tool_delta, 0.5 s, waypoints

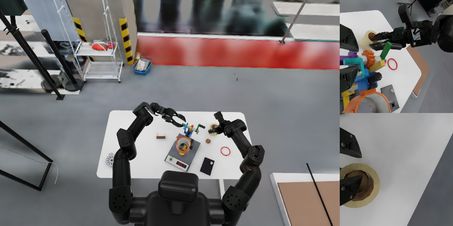R 363 1327 744, -26 87 42, 85 0 52, 35. L 122 1138 685, 79 60 -12, -41 39 -83, 27. Camera 1399, 2 83 56, 100 -2 0

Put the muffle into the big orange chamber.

R499500501501501500465 L500500500500500500502
